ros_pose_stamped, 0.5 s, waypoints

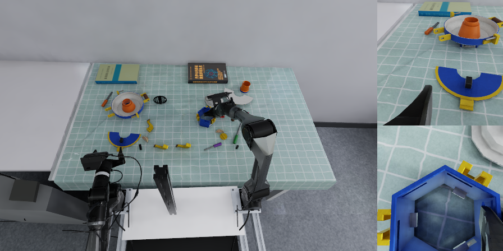R 444 -166 59, 47 12 -87, 25 -97 1, 4. L 172 333 146, 92 15 -36, 14 -99 -5, 100. Camera -194 -8 968, 52 -2 -85, -1 -100 2
right_pose: {position: {x: 0.4439, y: -0.1661, z: 0.0588}, orientation: {x: -0.960, y: -0.123, z: -0.250, w: 0.029}}
right_gripper: {position: 0.0041}
left_pose: {position: {x: 0.1719, y: 0.3333, z: 0.1458}, orientation: {x: -0.823, y: -0.046, z: -0.564, w: 0.060}}
left_gripper: {position: 0.0996}

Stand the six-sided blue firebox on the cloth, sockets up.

right_pose: {position: {x: 0.4469, y: -0.1639, z: 0.0721}, orientation: {x: -0.957, y: -0.117, z: -0.262, w: 0.036}}
right_gripper: {position: 0.0000}
